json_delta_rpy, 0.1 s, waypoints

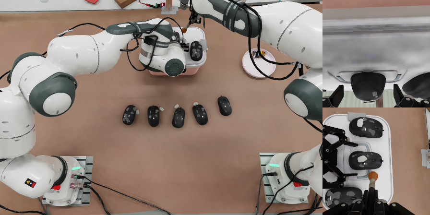R 636 -95 300, 15 20 -97, 99 -6 14, 14. L 605 -15 178, 76 -4 -64, 6 100 1, 86. Camera -37 31 1053, 32 2 -95, -1 -100 -3

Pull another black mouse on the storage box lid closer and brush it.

{"right": {"position": {"x": -0.6, "y": 0.4, "z": 0.3}, "rotation": {"roll": -0.1, "pitch": 0.5, "yaw": 0.4}, "grip": 0.00}, "left": {"position": {"x": 0.1, "y": -0.4, "z": -0.9}, "rotation": {"roll": -0.4, "pitch": 0.0, "yaw": 0.1}, "grip": 0.52}}
